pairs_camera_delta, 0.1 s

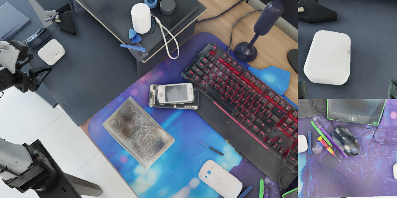R 277 286 355, 33 5 94, 65 72 -27, 98. L -324 -103 780, 53 -46 71, 81 51 -28, 75. Camera 746, 0 -36 -93

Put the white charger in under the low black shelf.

R: position x=+0 y=+0 z=+0 rotation rx=+0.1 ry=+0.0 rz=+0.0 | L: position x=-15 y=-13 z=-1 rotation rx=+5.6 ry=+2.2 rz=+3.5 grip=-1
